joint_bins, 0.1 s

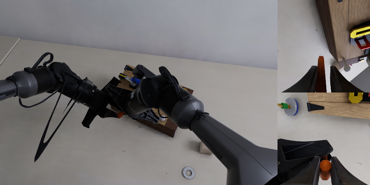R joints 42 108 -85 14 44 49, 326 44 170, 25 44 -86, -18 -86 -48, 14. L joints -18 103 -63 -50 45 -36, 336 68 135, 15 -62 -77, 74 -44 50, 17. Camera 9 -63 697, 59 12 -80, 20 -98 0

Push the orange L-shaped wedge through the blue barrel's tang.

128 128 128 128 128 128 0 129 127 128 129 129 127 62
